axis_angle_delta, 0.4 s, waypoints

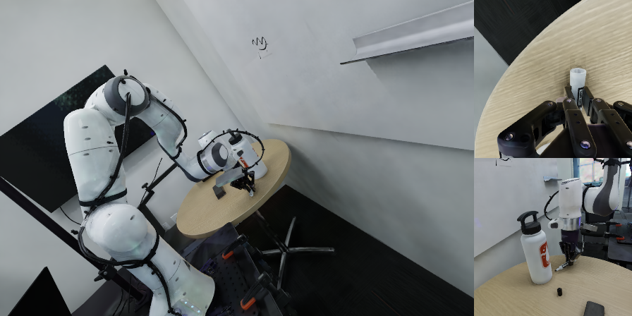R 361 -365 18, 7 -5 -100, 57 82 0, 18. Camera -626 -282 546, 93 -11 -34, -30 -78 -56

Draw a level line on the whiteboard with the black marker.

position: 3.4 6.2 3.2; rotation: 0.01 -0.01 1.00 23.2; gripper: 0.0
